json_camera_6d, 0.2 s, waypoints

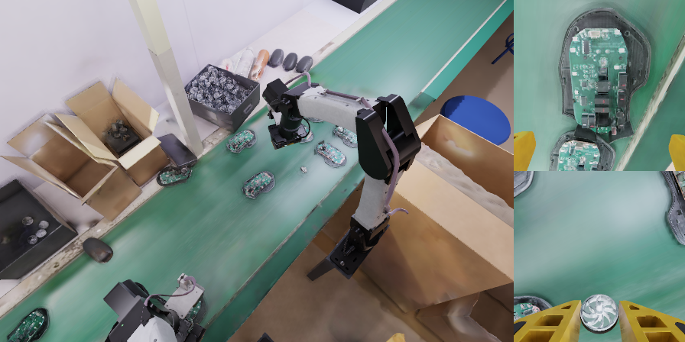R 87 -90 875, -5 34 94, 94 -30 16, 24. L -193 370 654, 1 48 88, 88 42 -23, 90. Camera 811, 0 -47 -88
{"right": {"position": [0.087, -0.090, 0.875], "rotation": [-0.335, -0.890, 0.310, 0.941, -0.299, 0.158], "gripper": 0.024}, "left": {"position": [-0.193, 0.370, 0.654], "rotation": [0.479, -0.772, 0.418, 0.878, 0.418, -0.235], "gripper": 0.090}}

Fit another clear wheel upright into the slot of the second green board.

{"right": {"position": [0.112, -0.109, 0.872], "rotation": [-0.100, -0.923, 0.373, 0.995, -0.091, 0.042], "gripper": 0.019}, "left": {"position": [-0.193, 0.370, 0.653], "rotation": [0.471, -0.776, 0.419, 0.882, 0.412, -0.228], "gripper": 0.089}}
